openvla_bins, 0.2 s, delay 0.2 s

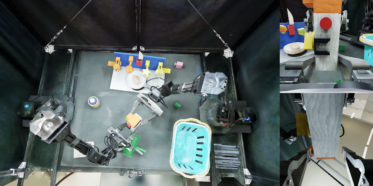R -12 118 829, -60 55 -58, 76 61 -21, 61. L -35 167 906, 66 -69 29, 75 63 -22, 40. Camera 1043, 1 -30 -95

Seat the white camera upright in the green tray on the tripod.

144 116 123 128 136 111 254 127 128 126 128 128 129 0
